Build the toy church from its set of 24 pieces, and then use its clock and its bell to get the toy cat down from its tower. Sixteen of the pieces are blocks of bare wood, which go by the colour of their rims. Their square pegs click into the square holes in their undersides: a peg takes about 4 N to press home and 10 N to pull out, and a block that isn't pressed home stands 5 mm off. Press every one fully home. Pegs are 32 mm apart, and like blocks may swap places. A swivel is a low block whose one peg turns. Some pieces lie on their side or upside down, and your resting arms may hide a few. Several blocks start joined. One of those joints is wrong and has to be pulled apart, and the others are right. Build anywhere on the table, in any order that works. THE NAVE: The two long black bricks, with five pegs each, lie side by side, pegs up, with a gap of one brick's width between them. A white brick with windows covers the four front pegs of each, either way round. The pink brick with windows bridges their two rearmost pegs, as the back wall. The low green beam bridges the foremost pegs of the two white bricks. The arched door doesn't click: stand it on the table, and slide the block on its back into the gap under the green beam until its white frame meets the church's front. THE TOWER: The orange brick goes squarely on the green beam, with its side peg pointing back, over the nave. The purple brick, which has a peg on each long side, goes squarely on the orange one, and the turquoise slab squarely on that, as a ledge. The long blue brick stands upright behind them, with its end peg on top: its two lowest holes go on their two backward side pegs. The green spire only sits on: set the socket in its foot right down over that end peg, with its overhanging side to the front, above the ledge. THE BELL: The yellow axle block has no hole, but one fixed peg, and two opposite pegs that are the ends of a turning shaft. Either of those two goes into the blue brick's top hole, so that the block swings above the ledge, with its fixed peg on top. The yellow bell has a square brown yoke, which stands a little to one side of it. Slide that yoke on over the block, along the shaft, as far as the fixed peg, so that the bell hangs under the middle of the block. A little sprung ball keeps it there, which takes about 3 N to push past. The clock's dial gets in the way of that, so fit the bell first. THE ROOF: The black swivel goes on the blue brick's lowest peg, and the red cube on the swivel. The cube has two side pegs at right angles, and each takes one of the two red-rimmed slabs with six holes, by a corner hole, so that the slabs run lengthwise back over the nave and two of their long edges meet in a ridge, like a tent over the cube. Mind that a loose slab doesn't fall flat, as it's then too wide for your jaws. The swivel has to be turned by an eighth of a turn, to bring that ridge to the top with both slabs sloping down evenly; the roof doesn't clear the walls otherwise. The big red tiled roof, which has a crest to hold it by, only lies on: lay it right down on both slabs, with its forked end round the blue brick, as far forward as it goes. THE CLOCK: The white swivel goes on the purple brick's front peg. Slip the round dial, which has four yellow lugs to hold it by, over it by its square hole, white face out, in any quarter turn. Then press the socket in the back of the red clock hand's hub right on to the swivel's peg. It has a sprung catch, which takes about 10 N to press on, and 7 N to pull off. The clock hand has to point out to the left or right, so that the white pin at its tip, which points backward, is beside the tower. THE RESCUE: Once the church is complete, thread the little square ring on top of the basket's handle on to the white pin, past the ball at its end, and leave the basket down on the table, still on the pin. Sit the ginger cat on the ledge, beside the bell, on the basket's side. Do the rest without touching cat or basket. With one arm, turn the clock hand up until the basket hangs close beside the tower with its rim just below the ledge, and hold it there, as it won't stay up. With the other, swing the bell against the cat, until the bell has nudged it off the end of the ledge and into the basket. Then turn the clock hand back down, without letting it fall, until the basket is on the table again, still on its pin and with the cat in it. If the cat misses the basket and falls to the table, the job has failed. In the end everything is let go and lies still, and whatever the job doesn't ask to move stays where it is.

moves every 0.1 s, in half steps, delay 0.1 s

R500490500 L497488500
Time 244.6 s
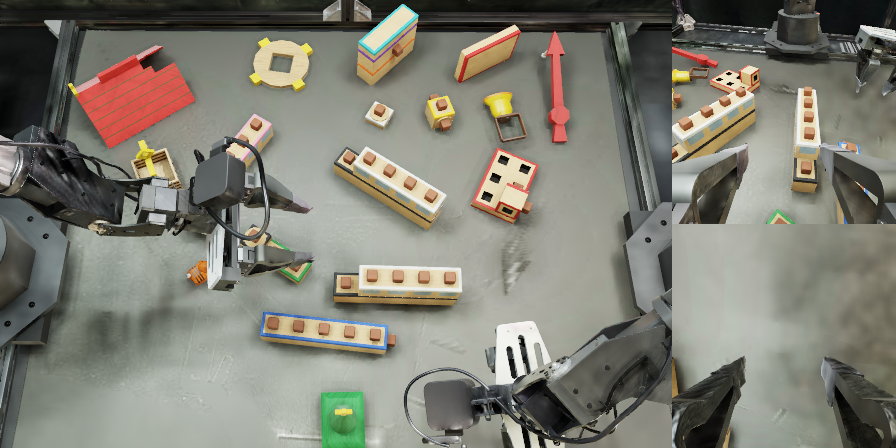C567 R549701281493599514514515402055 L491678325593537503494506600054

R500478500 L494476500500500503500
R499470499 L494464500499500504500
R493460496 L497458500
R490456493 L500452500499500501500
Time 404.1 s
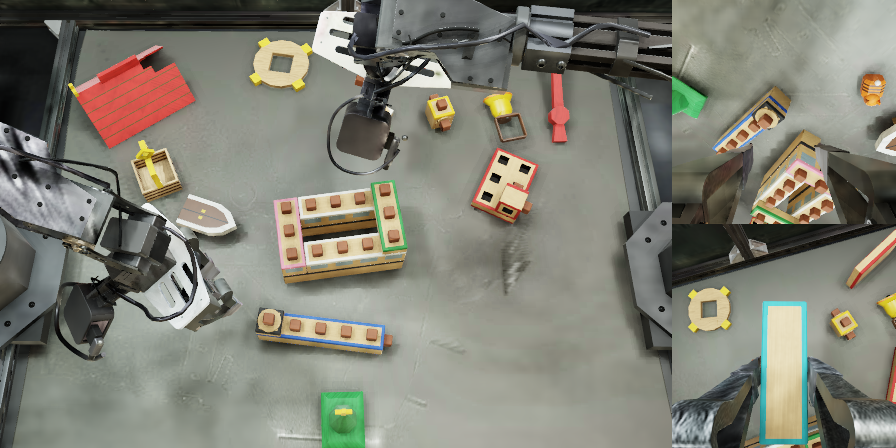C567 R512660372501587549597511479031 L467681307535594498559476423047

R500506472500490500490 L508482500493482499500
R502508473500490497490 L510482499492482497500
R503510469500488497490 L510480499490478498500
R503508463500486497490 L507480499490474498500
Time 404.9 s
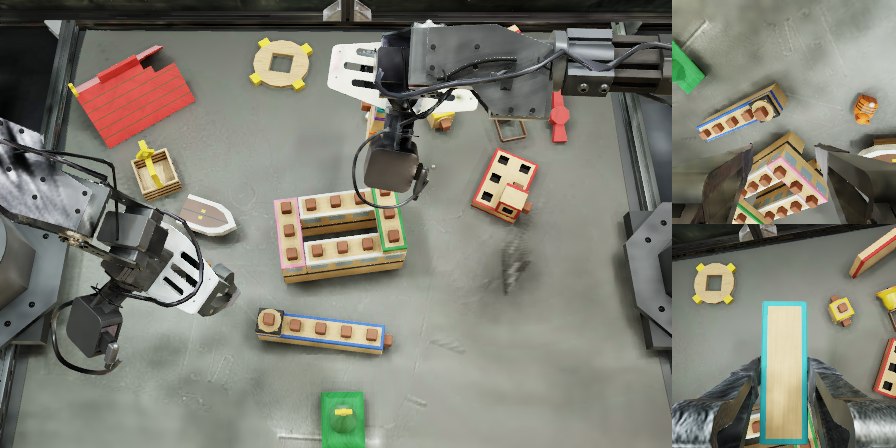C567 R514658363494587549599512491031 L466679308533594498577472443047

R500510469500490497490 L507482499492482497500
R500510469501490496490 L508482500492482497500
R502512467500490494490 L507482499490478498500
R500512463500488494490 L507480499490474498500
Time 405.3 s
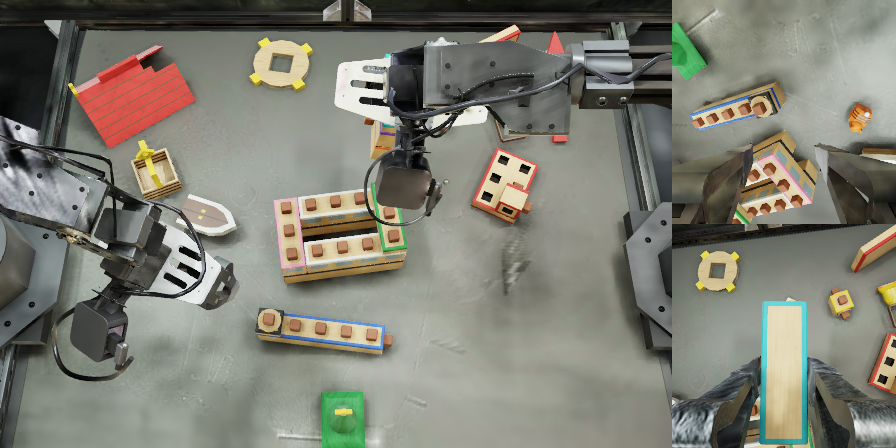C567 R515658358491587549599512497031 L465678309532595498584471455047

R502512470500490494490 L507480499492480497500
R500512469500490494490 L507482499492480497500
R498512466501490493490 L507482499490478498500
R499512462500490492490 L507480499489476497500
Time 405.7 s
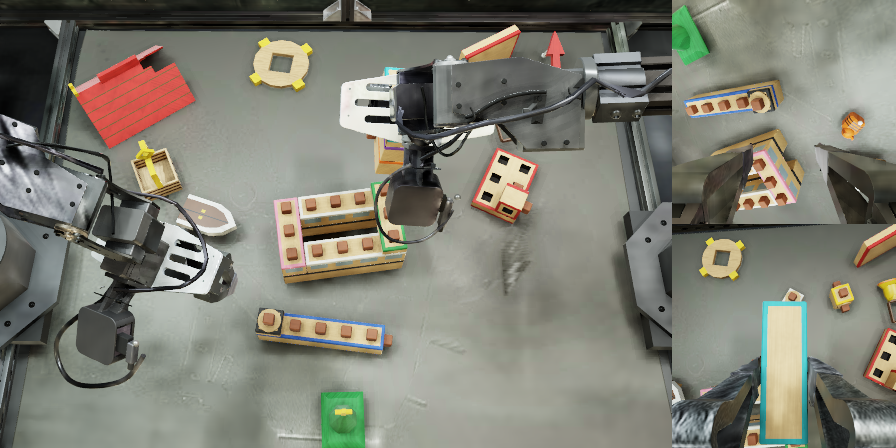C567 R515657354489587549599511503031 L465677309531595498590470468047

R499514470500492492490 L507480499492480497500
R500512472501492493490 L508480500492480497500
R499512467502492490490 L507480499490478498500
R496510462502490490490 L509478497489476497500
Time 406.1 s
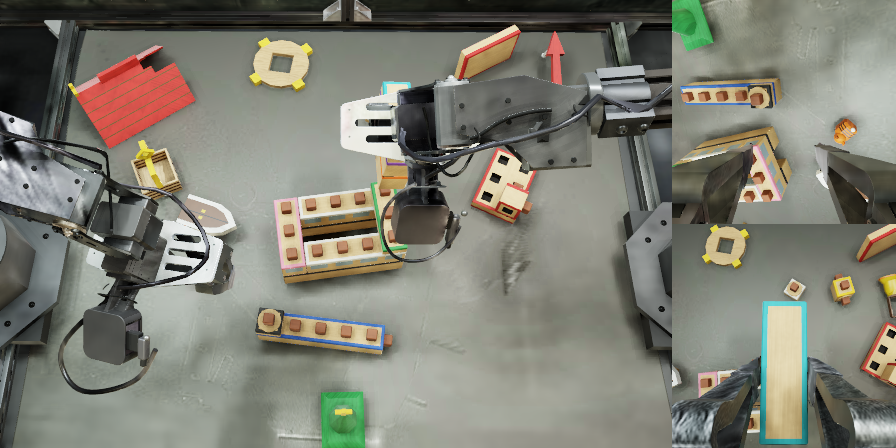C567 R515657349489587549599508507031 L464676309530595498594470481047

R495510469503492492490 L509480497492480497500
R493516467501492493490 L509482497492480497500
R492520469503494492490 L507480499492476497500
R493524465502492490490 L507478499489474497500
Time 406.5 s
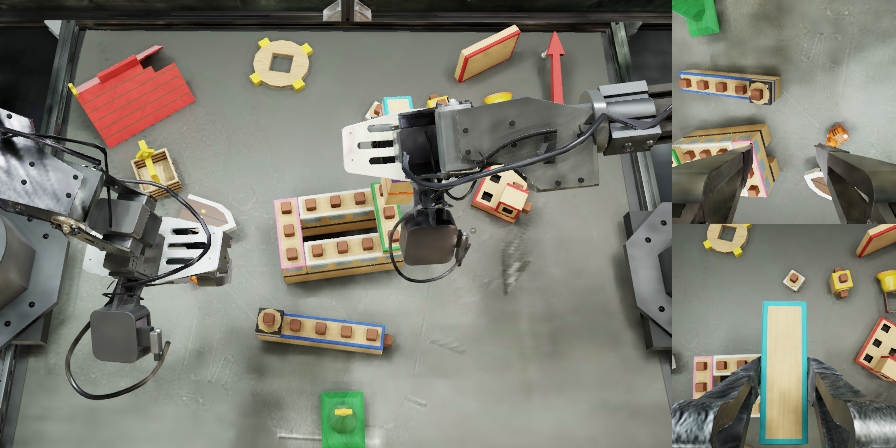C567 R516657344490587549599505512031 L463676310529596498596471495047

R492524472500494492490 L509480497492482497500
R492532480501496493490 L509480497492478497500
R493542484501498493490 L504480499489472497500
R495546486501498493490 L506478497489474497500
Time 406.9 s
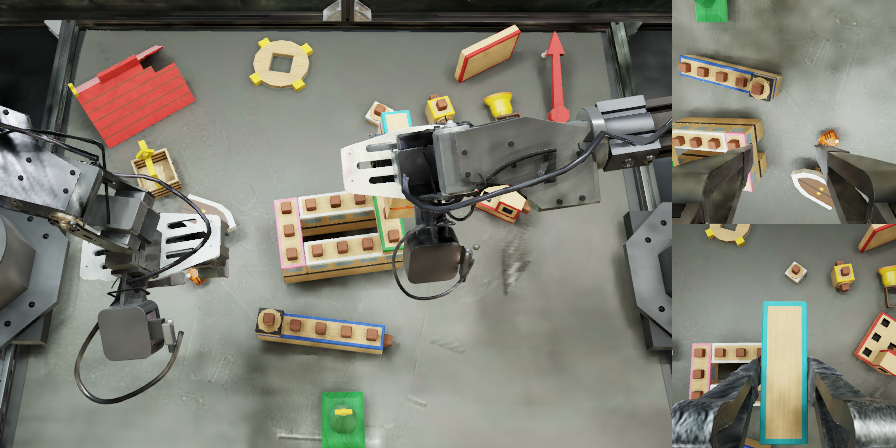C567 R516658340490587549599503515031 L462674310528596498596472510047

R496548487501498493490 L506476497489470497500
R496546490501498493490 L504474499487464498500
R497546489501500493490 L501474499486460500500
R499546490 L503474500486458500500
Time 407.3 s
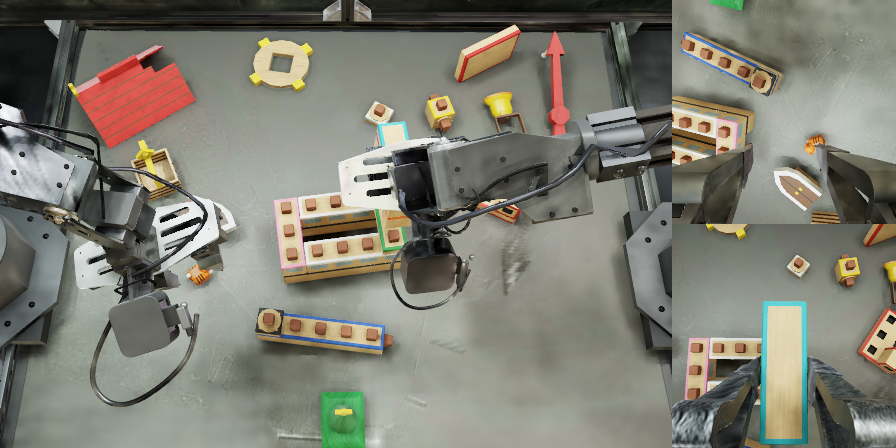C567 R515662339490587549599502516031 L461673310527596498592475531047

R499540490 L504474499484458498500
R499532493503498494490 L503474497484458498500
R500528494501500493490 L503474497486458500500
R497526494 L503472497487458498500
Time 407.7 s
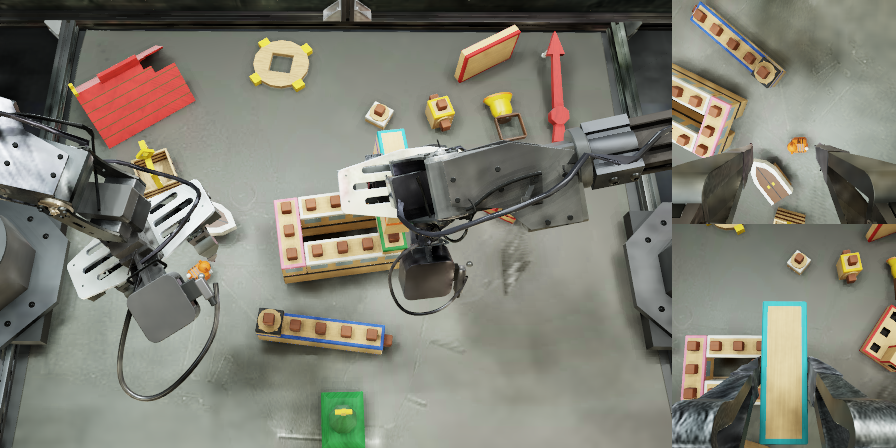C567 R515665338490587549599502516031 L459671310525597497580481556047

R499524493 L503472497487460498500
R499522496 L503472497487460498500
R499514493 L506478497490474498500
R500508497 L506478497492476497500
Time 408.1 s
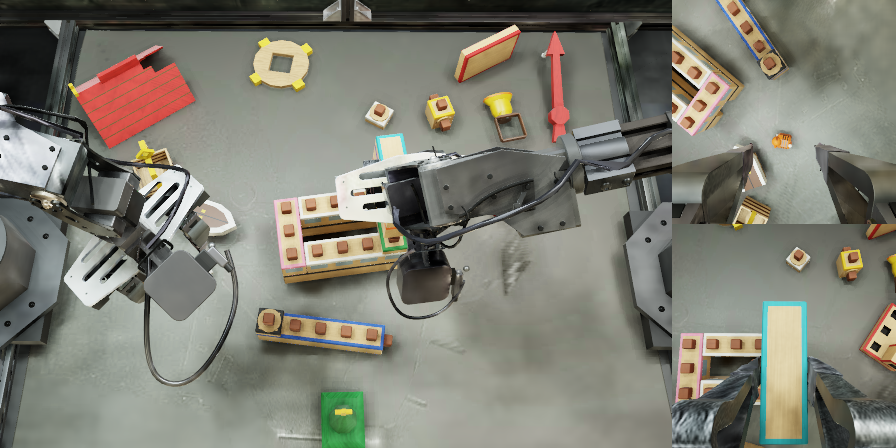C567 R515667338492587549599500516031 L457669310523597497564487575047

L506478497492472497500
L506476497492474497500
L507478496492476497500
L506478497490474496500
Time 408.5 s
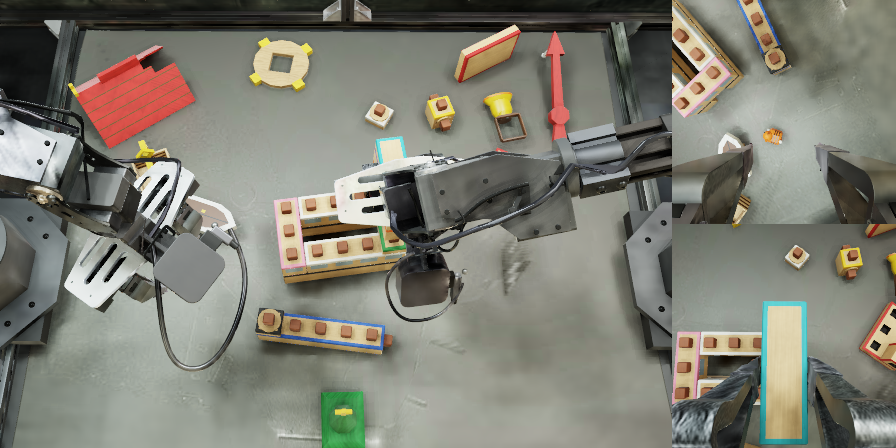C567 R515668337493587549599499516031 L456668310522597497551491585047

L506476497490472496500
L504478499490472498500
L507476499490472498500
L506478497490472498500
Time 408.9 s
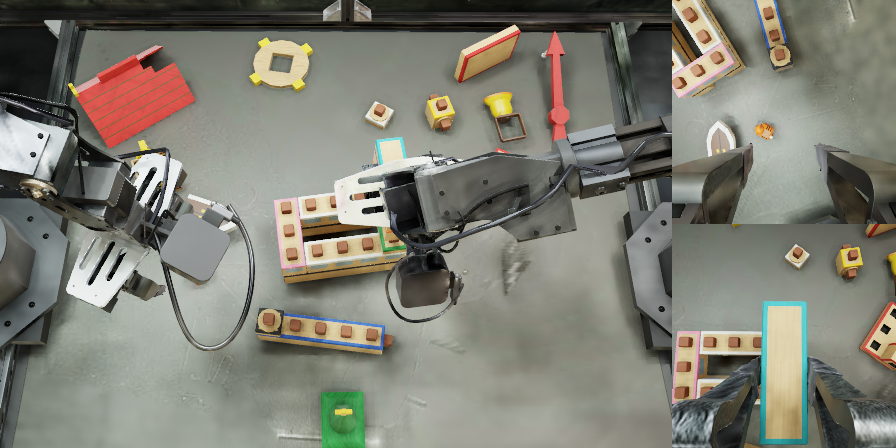C567 R515668337493587549599499516031 L455666310521598496536496593047

L506476497492472497500
L504478496492472497500
L506478497493474499500
L509480497494484497500
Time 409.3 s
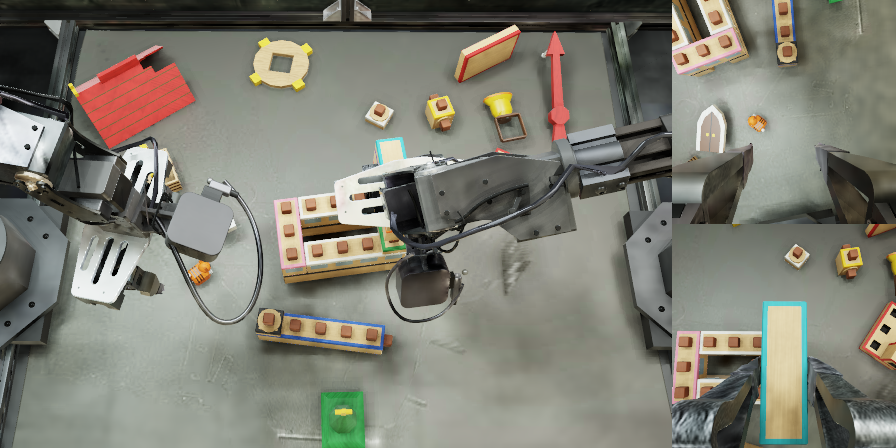C567 R515668337493587549599499516031 L454665310520598495518501598047

L511482497496494496500
L511484497497498494500
L510486499
L513486499
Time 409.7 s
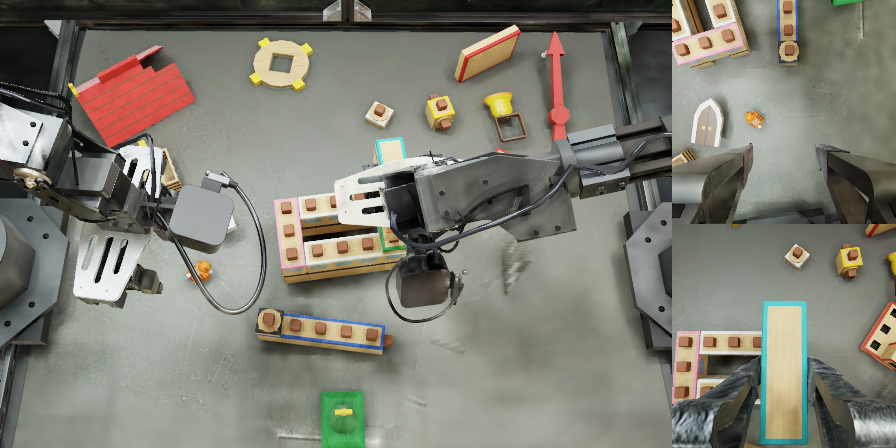C567 R515668337493587549599499516031 L454664310520598494514503599047

L513486499500500494500
L510490499
L507494499
hold
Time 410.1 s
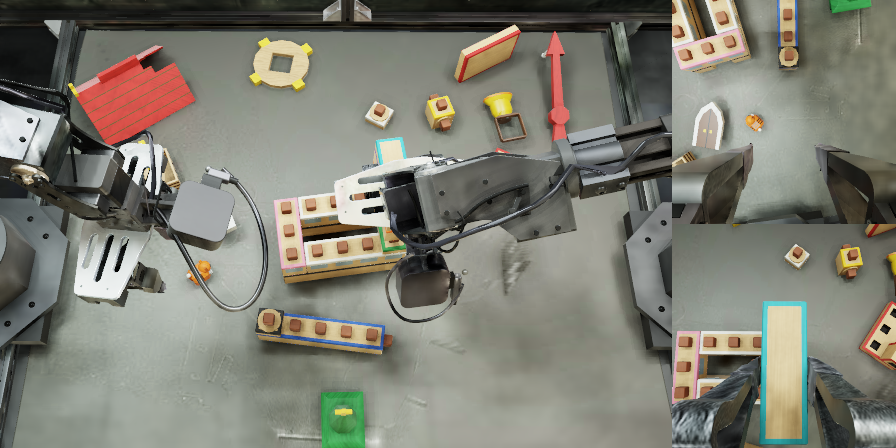C567 R515668337493587549599499516031 L455662310521598494513503599047

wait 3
R497504500
R499508499501500501490
R500510500
R501514499
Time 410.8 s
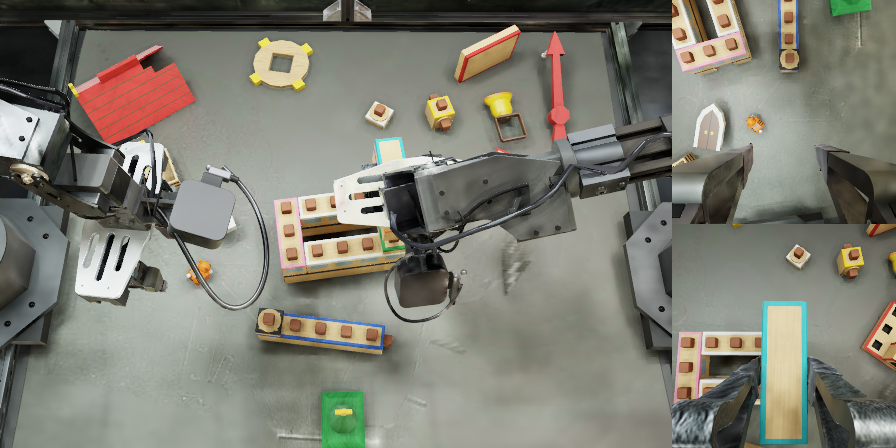C567 R514668337492587549599501515031 L455662310522597494513503599047

R504518496
R507520496
R507516499
R507514499
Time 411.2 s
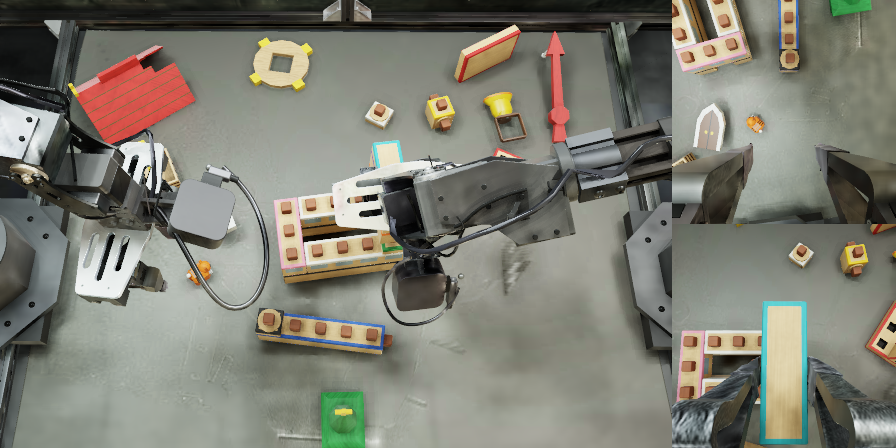C567 R514669337491586549599501515031 L455662310522597494513503599047

R507512501
R507512501
R507510501
R508512500
R506508500
